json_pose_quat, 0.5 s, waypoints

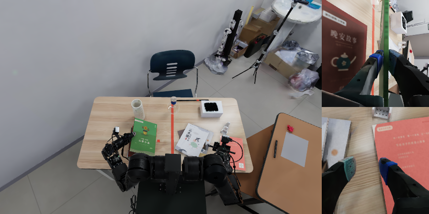R 245 -320 88, 67 -20 -71, -29 -96 0, 30. L 270 247 181, 68 -63 -36, -2 -51 86, 6. Camera -174 41 1218, 53 3 -85, 3 -100 -2
{"right": {"position": [0.245, -0.320, 0.088], "rotation": [0.054, 0.915, -0.137, 0.376], "gripper": 0.030}, "left": {"position": [0.270, 0.247, 0.181], "rotation": [0.464, 0.806, 0.176, 0.323], "gripper": 0.006}}

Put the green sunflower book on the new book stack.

{"left": {"position": [0.267, 0.258, 0.173], "rotation": [0.426, 0.828, 0.162, 0.326], "gripper": 0.000}}
